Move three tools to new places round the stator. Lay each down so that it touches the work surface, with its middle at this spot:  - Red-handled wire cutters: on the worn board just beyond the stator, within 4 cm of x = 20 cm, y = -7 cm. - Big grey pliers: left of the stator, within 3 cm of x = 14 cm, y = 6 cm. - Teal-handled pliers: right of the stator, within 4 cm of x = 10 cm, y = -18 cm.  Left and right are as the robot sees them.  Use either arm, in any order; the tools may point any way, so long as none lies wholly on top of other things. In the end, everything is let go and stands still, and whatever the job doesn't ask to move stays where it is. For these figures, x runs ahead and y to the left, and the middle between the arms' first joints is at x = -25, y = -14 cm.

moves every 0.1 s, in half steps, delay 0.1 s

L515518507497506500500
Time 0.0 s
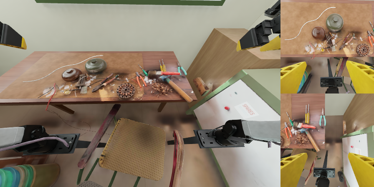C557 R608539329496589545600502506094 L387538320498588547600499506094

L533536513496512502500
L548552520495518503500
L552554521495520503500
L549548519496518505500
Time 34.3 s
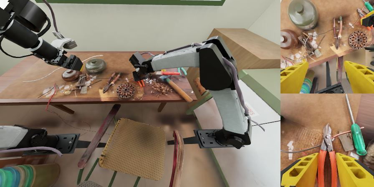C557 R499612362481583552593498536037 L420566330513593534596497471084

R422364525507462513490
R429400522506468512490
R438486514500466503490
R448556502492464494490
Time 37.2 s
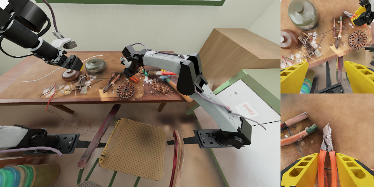C557 R479610367462584540571498571037 L420566330513593534596497471084

R502496501
R502496501
R502496501
R502496501
R502496501
R503496502
R503496502
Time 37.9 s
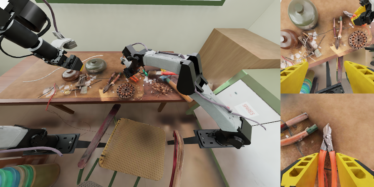C557 R479610367461583539570499571037 L420566330513593534596497471084

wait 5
R500502500
R500510500
R500512500
R500518500
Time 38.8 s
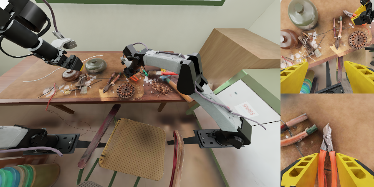C557 R479610368460583539570500571037 L420566330513593534596497471084

R500524500
R500524500
R500532500
R500536500
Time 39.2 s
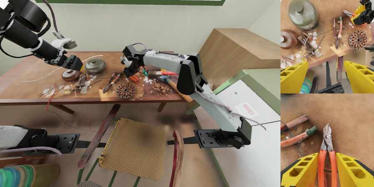C557 R478610368460583539570500571037 L420566330513593534596497471084

R500540500
R502542497
R502542497497502495490
R507542495495502493490
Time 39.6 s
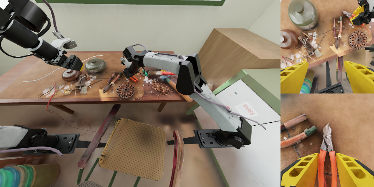C557 R478612369459582540570500571037 L420566330513593534596497471084

R507544495495502493490
R507542495495502493490
R507538495495502493490
R507544495495502493490
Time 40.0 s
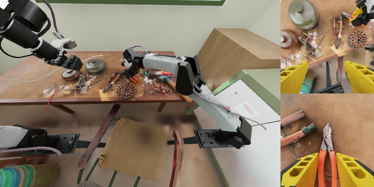C557 R478614368460583539570500571037 L420566330513593534596497471084

R508548493493502492490
R508552493493502492490
R509558492493502492490
R512562489492500491490
R513566490492500488490
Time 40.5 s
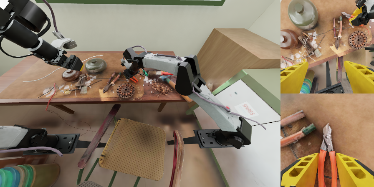C557 R478614369460583539570500571037 L420566330513593534596497471084

R514572488492502488490
R514576488492502488490
R500500500500500500490
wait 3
R500504500500500500534
R500504500500500500534
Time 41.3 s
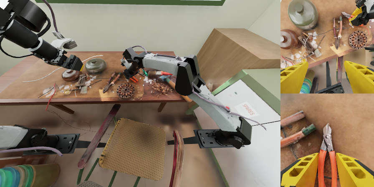C557 R478614369460583539570500571040 L420566330513593534596497471084

R503504500500500500526
R503504500
R504504498
R504502498
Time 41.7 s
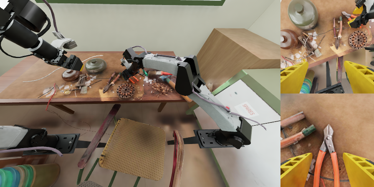C557 R477614369459582540570500571069 L420566330513593534596497471084

R500480500502500501500
R498458503505500504500
R495424506508500509500
R491390508513500513500
R504350498510506510500
R517326488507510508500
R511356493505510509500
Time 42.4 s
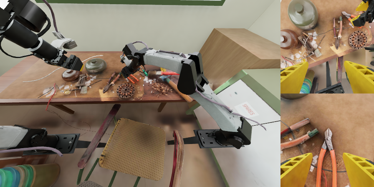C557 R479606368459582540570500571069 L420566330513593534596497471084

R527356504508516512500
R560364502502522507500
R585390506500524503500
R596416518500526503500
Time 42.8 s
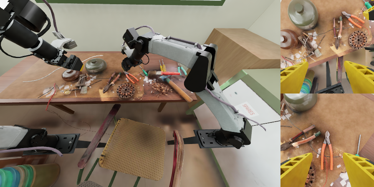C557 R484589366460582540573502568069 L420566330513593534596497471084

R598448522500524500500
R570472515500518500500
R566482514500518497500
R571480513498518499500
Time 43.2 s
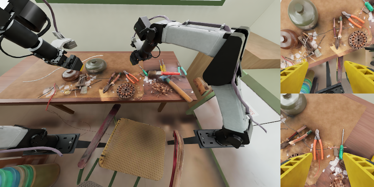C557 R498583369464583543579503561069 L420566330513593534596497471084

R583474515500518500500
R567466515503516502500
R569464516503516502500
R571470513502516501500
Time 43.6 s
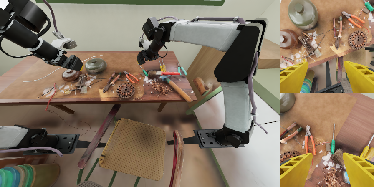C557 R510583372469585543584503555069 L420566330513593534596497471084

R582478512500516500500
R562476511502514501500
R566476514502514501500
R570476512500512500500
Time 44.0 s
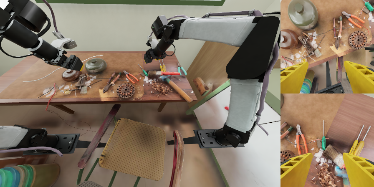C557 R522583374474586543588503548069 L420566330513593534596497471084

R579478510498514499500
R562476509500510500500
R565478506500510500500
R570482502497510500500
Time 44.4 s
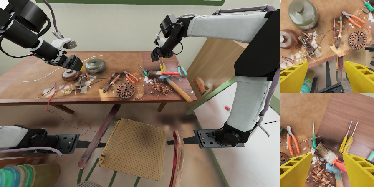C557 R534583378478587544591502541069 L420566330513593534596497471084

R579484504496510499500
R563482504498508499500
R564482503498508499500
R568484501497510498500
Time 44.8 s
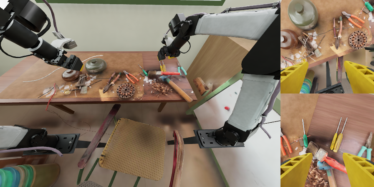C557 R546583380482588544594502535069 L420566330513593534596497471084

R577484503496510499500
R562482503498508499500
R564484503498508499500
R568484501497510498500
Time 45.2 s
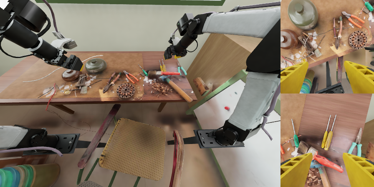C557 R557583382485589543596502528069 L420566330513593534596497471084

R576486501496510499500
R560482502498508499500
R562482506498508499500
R566484507498508499500
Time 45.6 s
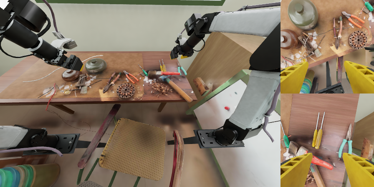C557 R569584384489591540598502522069 L420566330513593534596497471084

R574484513498510499500
R557482515501508498500
R551498523501508498500
R549518529498508499500
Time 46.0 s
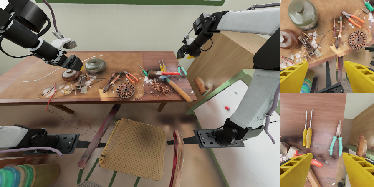C557 R581584385493592539599501516069 L420566330513593534596497471084

R553538532497510498500
R542562534494512498500
R525568530494512498500
R509560527495510496500
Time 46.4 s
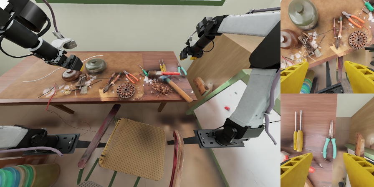C557 R589589388495593537599501510069 L420566330513593534596497471084

R503548525497510498500
R501536524500508497500
R500528523502508497500
R501524521502508497500
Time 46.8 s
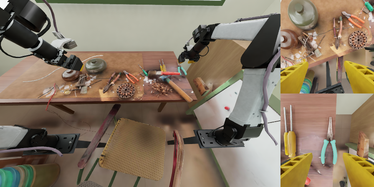C557 R590597390496594535600501508069 L420566330513593534596497471084

R502526517501506496500
R502530514498506496500
R500530513498506496500
R502528514498506496500
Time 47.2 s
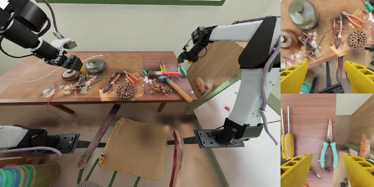C557 R590600391496593535600501507069 L420566330513593534596497471084

R500522516501506496500
R500514513501506496500
R500510513501506496500
R500510510
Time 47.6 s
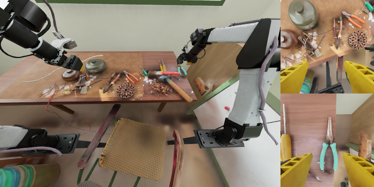C557 R590602392497594535600501506069 L420566330513593534596497471084

R500510510
R500508510
R500508510
R498508512
R500510510
R500508510
R498508509
R498508509
R498510509
R500508510
R498510509
R500510510
R498510509
R498508509
R498508509
R498510509
R498510509
R498508509
R498510509
R498508509
R498508509
R498510509
R500516510500504497505
R500520510500504497505
R501522508
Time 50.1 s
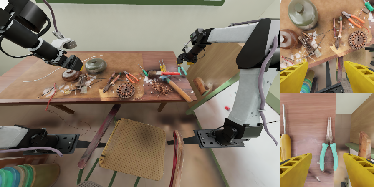C557 R590602392497594535600501506073 L420566330513593534596497471084

R502528507
R502532504498504496500
R503536500497504498500
R504544495495506496500
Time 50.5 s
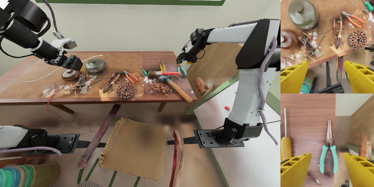C557 R590602394497592538600501506074 L420566330513593534596497471084

R503550492492506497500
R505546491491506495500
R505546494491506495500
R505548494492506497500
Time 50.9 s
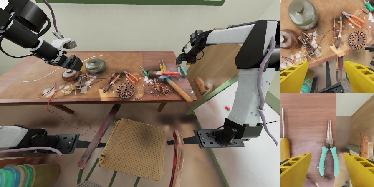C557 R590604394497592538600501506074 L420566330513593534596497471084

R504544495494504495500
R505546494492504497500
R505548494492504497500
R505548494492504497500
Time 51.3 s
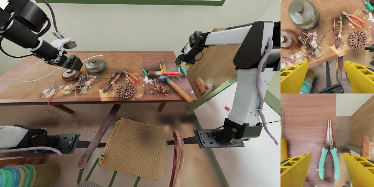C557 R590606395497592538600501506074 L420566330513593534596497471084

R502550494492504497500
R502550494492504497500
R503548492491504495500
R503550490491504495500
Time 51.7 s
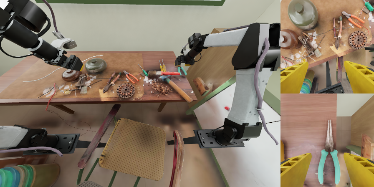C557 R590608396497592539600501506074 L420566330513593534596497471084

R504548488491504495500
R504546488491504495500
R506548487488504496500
R506552487488504496500
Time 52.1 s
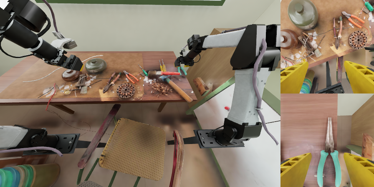C557 R590610396497593538600501506074 L420566330513593534596497471084

R506550487488504496500
R504546488491504495500
R504542488491504495500
R504542488491504495500
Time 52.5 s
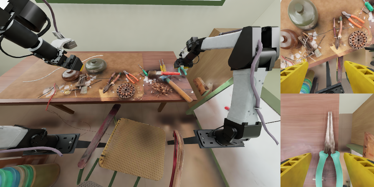C557 R590614395497593535600501506074 L420566330513593534596497471084

R506548487488504496500
R507550485488504496500
R506548487489504494500
R500500500500500500500
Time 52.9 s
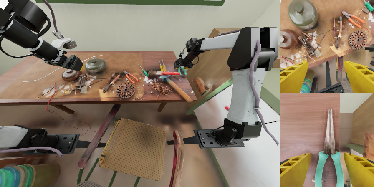C557 R590615395497594535600501506074 L420566330513593534596497471084

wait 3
R498502499498500499460
R498502499498500499460
R498502499500500500460
R498504499500500500460
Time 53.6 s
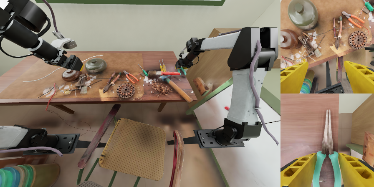C557 R590614395497594535600501505048 L420566330513593534596497471084

R498504499500500500460
R498502499500500500460
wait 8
R500482503503500500490
R499462507507500501490
R500428513514500501490
R498392519522500502490
R498352519522500502490
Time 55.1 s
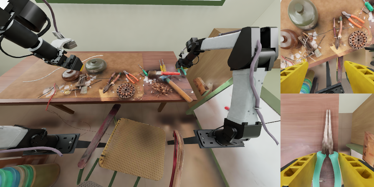C557 R590614395497594535600501505048 L420566330513593534596497471084

R498320516519500502490
R497348523519500502490
R473348512522500502490
R449354480516500500490
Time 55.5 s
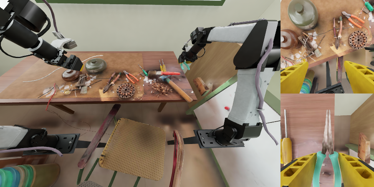C557 R590599394497593537600501505048 L420566330513593534596497471084

R427376463513500500490
R415390465519500502490
R422416456517504501490
R453446463510506500490
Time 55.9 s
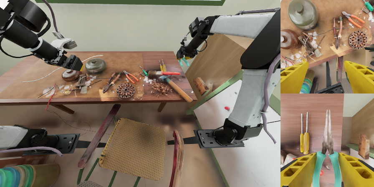C557 R579587388495592538600502509048 L420566330513593534596497471084

R457464461507508498490
R455468457507508498490
R443464447507508498490
R450454463510506500490
